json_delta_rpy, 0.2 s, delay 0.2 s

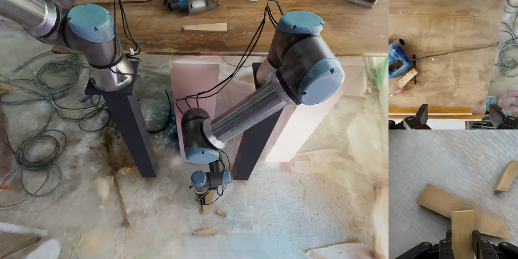R -174 -50 -796, 1 -9 -100, -99 -11 0, 31. L 375 350 406, 45 0 -89, 0 100 0, 88. Camera -616 -16 607, 55 2 -84, 3 -100 0

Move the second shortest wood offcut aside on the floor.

{"right": {"position": {"x": -1.4, "y": 11.3, "z": -0.1}, "grip": 0.00}}
